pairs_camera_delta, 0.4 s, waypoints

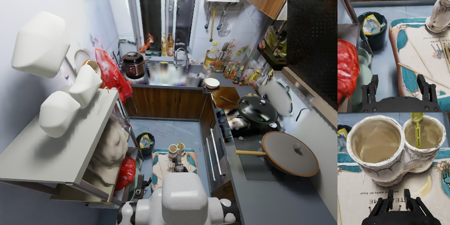R 75 458 1270, -4 -6 100, 100 4 4, 21. L -195 550 1065, 8 -21 97, 99 8 -6, 72. Camera 1351, 3 -66 -75

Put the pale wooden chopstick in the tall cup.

R: position x=-39 y=+46 z=+31 rotation rx=-15.2 ry=+4.2 rz=+3.1 grip=-1
